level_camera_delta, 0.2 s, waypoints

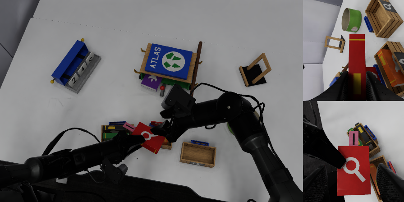R 24 705 231, -72 69 7, 41 34 85, 55. L -36 782 195, 84 41 36, -29 90 -33, 20. Camera 944, 0 92 38, 100 0 0

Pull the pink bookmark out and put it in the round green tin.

R484483514505506489490 L507504492510510513480
